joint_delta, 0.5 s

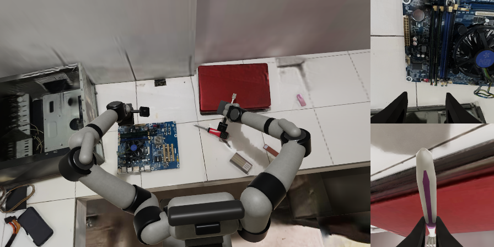R joints -68 41 -92 -85 -49 2 -48, 509 -215 119, 43 -24 -87, 47 89 -1, 10. L joints 40 149 48 -112 53 21 -52, 466 281 171, 0 0 -100, -100 -3 0, 35. Camera -33 45 1291, 38 -2 -92, -9 -100 -1

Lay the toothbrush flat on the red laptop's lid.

R527467557629500423529490 L500500500500500500500501
